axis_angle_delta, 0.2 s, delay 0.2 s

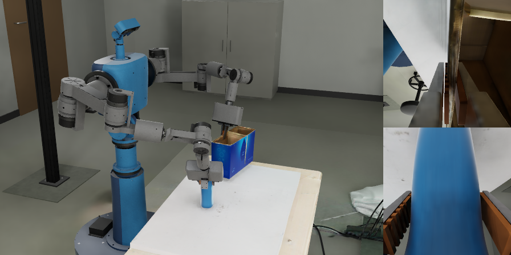R 470 -200 108, -13 63 -77, -98 -20 0, 48. L 435 154 172, -8 -30 -95, 97 -23 -1, 4. Camera 943 -1677 908, -32 88 -34, 94 34 0

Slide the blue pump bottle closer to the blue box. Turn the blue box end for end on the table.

right position: -0.3 0.5 0.6; rotation: -0.73 -0.33 -0.60 0.1; gripper: 4.2
left position: 2.3 -3.5 0.0; rotation: 0.00 -0.01 1.00 32.8; gripper: 0.0
